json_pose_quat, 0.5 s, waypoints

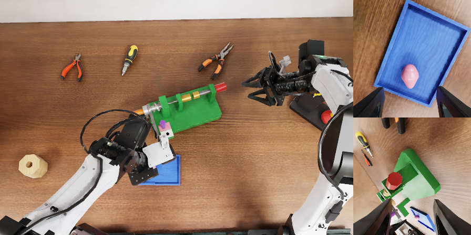R 422 -184 105, 19 74 -65, -50 -50 -71, 43. L 210 115 66, 10 -24 -97, -93 -38 0, 51. Camera 39 34 883, 36 0 -93, -2 -100 -1
{"right": {"position": [0.422, -0.184, 0.105], "rotation": [0.420, -0.865, 0.274, 0.026], "gripper": 0.043}, "left": {"position": [0.210, 0.115, 0.066], "rotation": [0.073, 0.823, -0.553, 0.109], "gripper": 0.051}}

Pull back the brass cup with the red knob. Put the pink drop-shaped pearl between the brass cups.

{"right": {"position": [0.431, -0.156, 0.109], "rotation": [0.506, -0.786, 0.338, 0.106], "gripper": 0.044}, "left": {"rotation": [0.073, 0.823, -0.552, 0.109]}}
